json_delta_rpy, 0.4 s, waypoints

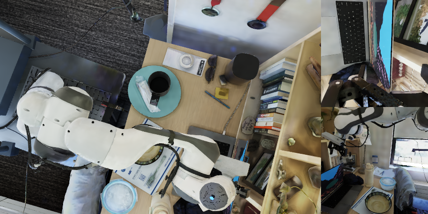R 770 -71 358, 36 0 -93, 93 2 36, 89. Camera 468 56 1367, -3 7 -100, 95 30 -1

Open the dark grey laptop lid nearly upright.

{"arm": {"position": {"x": -25.2, "y": 5.5, "z": -12.2}, "rotation": {"roll": 0.2, "pitch": 1.3, "yaw": 1.1}}}
